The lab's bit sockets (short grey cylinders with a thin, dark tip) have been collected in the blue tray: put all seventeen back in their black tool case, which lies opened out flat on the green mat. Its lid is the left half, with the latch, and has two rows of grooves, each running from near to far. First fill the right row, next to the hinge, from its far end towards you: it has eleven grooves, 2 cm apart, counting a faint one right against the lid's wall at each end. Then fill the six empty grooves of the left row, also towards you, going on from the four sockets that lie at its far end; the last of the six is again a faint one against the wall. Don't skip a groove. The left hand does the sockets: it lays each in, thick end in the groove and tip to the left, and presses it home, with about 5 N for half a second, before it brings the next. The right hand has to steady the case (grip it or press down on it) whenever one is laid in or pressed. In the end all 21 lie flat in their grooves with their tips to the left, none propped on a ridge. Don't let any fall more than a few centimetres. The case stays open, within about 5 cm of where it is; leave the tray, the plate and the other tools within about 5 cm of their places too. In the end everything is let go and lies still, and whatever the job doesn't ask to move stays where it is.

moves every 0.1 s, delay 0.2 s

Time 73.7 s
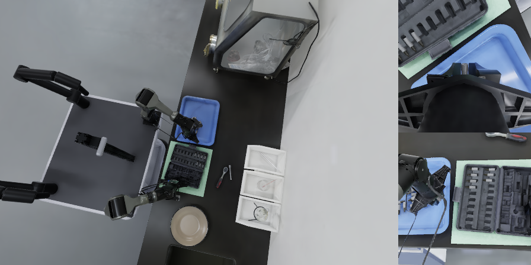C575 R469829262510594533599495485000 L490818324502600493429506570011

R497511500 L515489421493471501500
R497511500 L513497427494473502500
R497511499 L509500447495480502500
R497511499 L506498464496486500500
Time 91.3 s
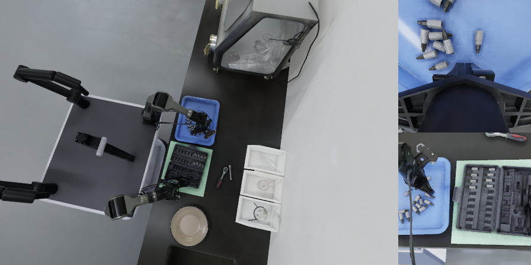C575 R469829262510594533599495484000 L509831343501600500581499559000

R497511500 L512456561499480488500
R497511499 L517462584499474486500
R497511499 L517477592501472489500
R497511499 L510491563502481494500
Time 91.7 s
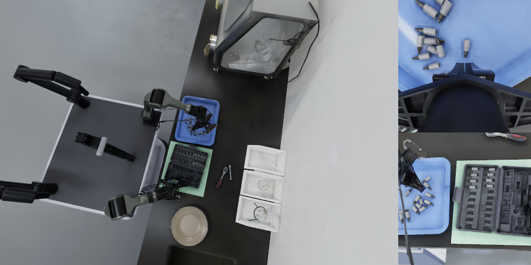C575 R469829262510594533599495484000 L512821357509600499570494571000

R497511500 L506496533502491496500
R497511499 L506496511501497496500
R497511499 L506496505501499496500
R497511499 L506496505501499496500
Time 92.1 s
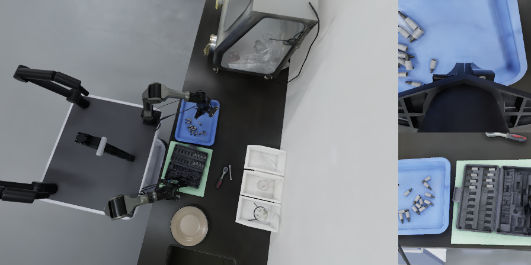C575 R469829262510594533599495484000 L513820371511599501558493581000

R497511500 L506496504501499496500
R497511500 L505496504501499497500
R497511499 L503497503
R497511499 L501497503
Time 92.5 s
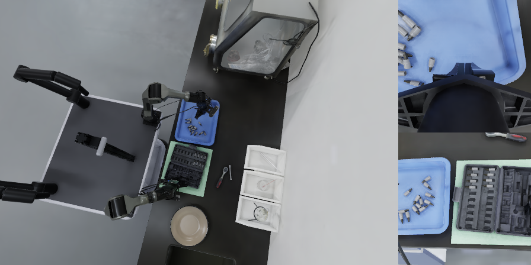C575 R469829262510594533599495484000 L514820371513599501557492581000

R497511500 L501497502
R497511499 L501498502
R497511499 L500498501
R497511499
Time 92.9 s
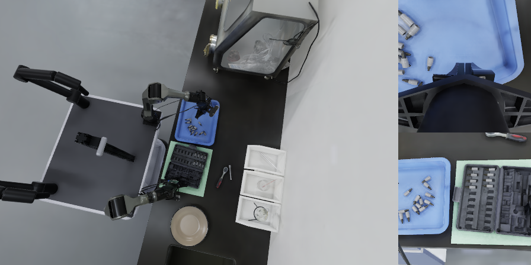C575 R469829262510594533599495484000 L514819372514599502557491582000

R497511499
R497511500
R497511499
R497511499
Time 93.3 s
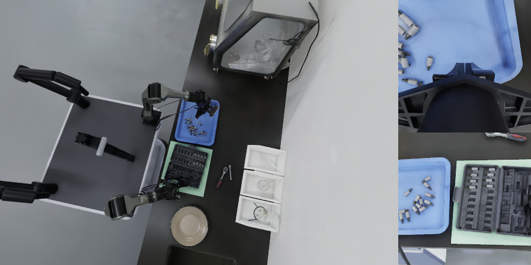C575 R469829262510594533599495484000 L514819372514599502557491582000

R497511499 L493502482503511504500
R497511500 L486504465506521507500
R497511500 L479517452509529513521
R497511499 L475530447510533519521
R497511499 L479528465508523516514
R497511499 L484520484505512512500
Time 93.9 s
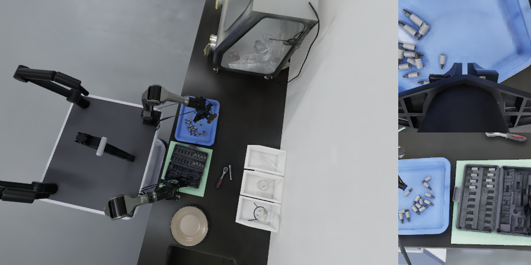C575 R469829262510594533599495484000 L512820362510599505572489568013

R497511499 L490509497503504507500
R497511500 L492505502502502505500
R497511499 L492505502502502505500
R497511499 L492506502502502505500
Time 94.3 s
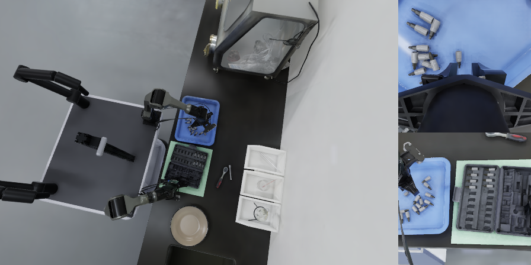C575 R469829262510594533599495484000 L510825355504600509582492556021

R497511499 L493505502502501504500
R497511499 L495504501501501503500
R497511499 L496502500
R497511499 L497501499
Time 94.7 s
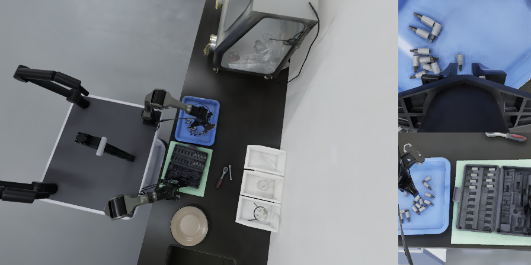C575 R469829262510594533599495484000 L508826356501600510583494556021

R497511499 L498501499
R497511499
R497511499
R497511499
R497511499 L496509500500500503500
R497511499 L494516500501500506500
R497511499 L493519500501500506500
